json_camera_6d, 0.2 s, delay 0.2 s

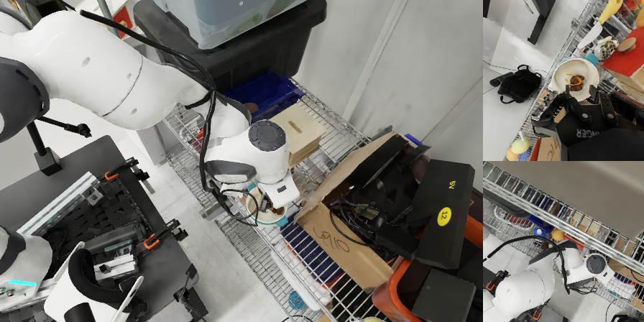R 83 110 833, 10 46 88, 31 -86 41, 53. Camera 855, 0 -51 -86
{"arm": {"position": [0.083, 0.110, 0.833], "rotation": [-0.945, -0.234, 0.229, 0.312, -0.856, 0.413], "gripper": 0.053}}

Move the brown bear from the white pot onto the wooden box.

{"arm": {"position": [0.095, 0.128, 0.866], "rotation": [-0.958, -0.203, 0.204, 0.265, -0.898, 0.351], "gripper": 0.053}}
